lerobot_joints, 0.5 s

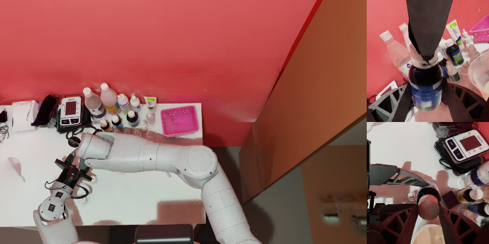R joints -7 -108 -4 -63 99 57 -26, 407 309 180, 29 37 -88, 91 -38 14, 28. L joints 112 -79 -122 -102 6 -15 -48, 419 327 138, 92 -34 -19, -39 -80 -45, 39. Camera 45 -37 1310, 38 -1 -92, -2 -100 1
{"right_j1.pos": -7.4, "right_j2.pos": -108.2, "right_j3.pos": -4.5, "right_j4.pos": -62.8, "right_j5.pos": 99.0, "right_j6.pos": 57.5, "right_j7.pos": -26.1, "right_grip.pos": 33, "left_j1.pos": 111.6, "left_j2.pos": -79.3, "left_j3.pos": -122.2, "left_j4.pos": -102.2, "left_j5.pos": 6.0, "left_j6.pos": -14.6, "left_j7.pos": -47.7, "left_grip.pos": 48}

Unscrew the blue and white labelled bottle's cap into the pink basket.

{"right_j1.pos": 16.1, "right_j2.pos": -114.0, "right_j3.pos": -29.8, "right_j4.pos": -64.8, "right_j5.pos": 53.4, "right_j6.pos": 31.8, "right_j7.pos": 30.4, "right_grip.pos": 0, "left_j1.pos": 111.4, "left_j2.pos": -79.1, "left_j3.pos": -122.1, "left_j4.pos": -102.1, "left_j5.pos": 5.7, "left_j6.pos": -14.8, "left_j7.pos": -48.0, "left_grip.pos": 0}
